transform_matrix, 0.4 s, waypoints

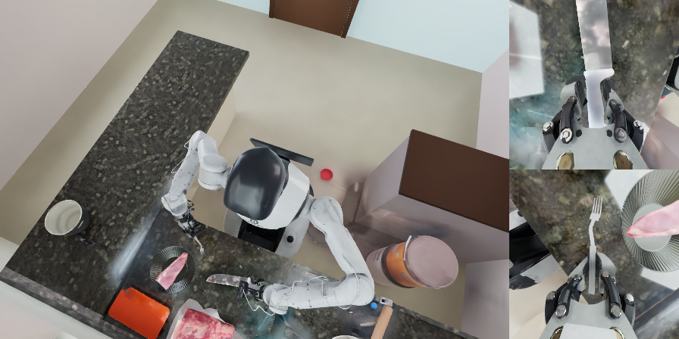R 237 -296 45, 40 45 -80, 84 -53 12, 10. L 352 81 38, 1 -50 -87, -99 -13 6, 30. Camera 346 89 1456, -37 -15 -92, -38 93 0
right matrix: 0.370 0.836 0.405 0.237 0.715 -0.535 0.451 -0.296 0.594 0.122 -0.795 0.045; gripper: 0.010
left matrix: 0.141 -0.990 0.011 0.352 -0.856 -0.128 -0.501 0.081 0.497 0.061 -0.866 0.038; gripper: 0.030

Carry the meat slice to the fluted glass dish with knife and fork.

right matrix: 0.348 0.837 0.424 0.221 0.691 -0.534 0.487 -0.279 0.634 0.123 -0.764 0.024; gripper: 0.000
left matrix: 0.144 -0.989 0.015 0.351 -0.843 -0.131 -0.521 0.085 0.518 0.063 -0.853 0.024; gripper: 0.000
